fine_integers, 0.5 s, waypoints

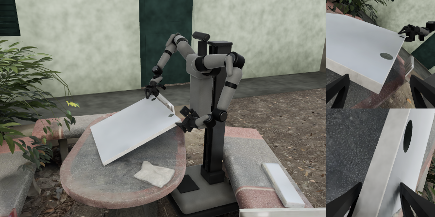R 280 -207 181, 41 57 -71, 69 32 65, 49. L 254 305 224, 35 -93 -10, -74 -34 59, 76. Camera 854 1707 839, -31 -89 -34, -94 33 0
28037,-20698,18126,13591,24790,11482,4871,25392,30459,22399,16941,-5093,9632,7633

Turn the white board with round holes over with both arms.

28040,-20700,18128,13589,24790,11482,451,23983,31014,20248,14826,-14061,15667,7619
